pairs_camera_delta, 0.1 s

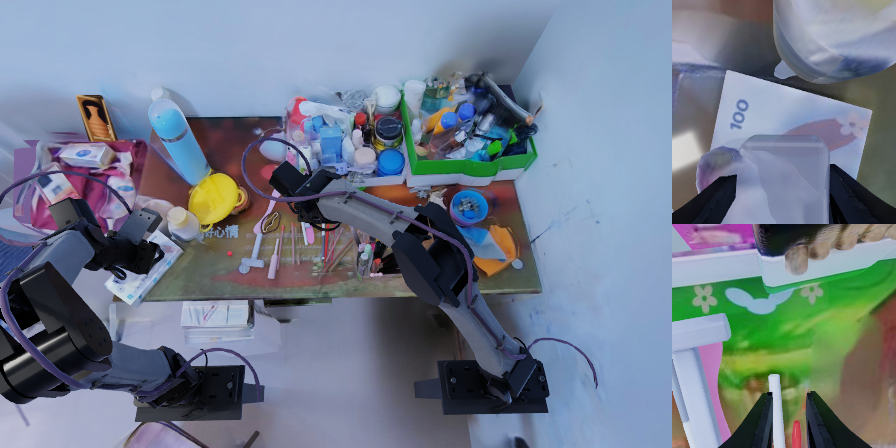R -26 -34 914, 11 1 99, 99 2 -11, 17. L -421 64 851, 13 8 99, 93 32 -15, 41. Camera 854, 0 -42 -91

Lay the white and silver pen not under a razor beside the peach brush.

R: position x=-6 y=+2 z=-1 rotation rx=+0.0 ry=-1.5 rz=-3.1 grip=-1 | L: grip=-13
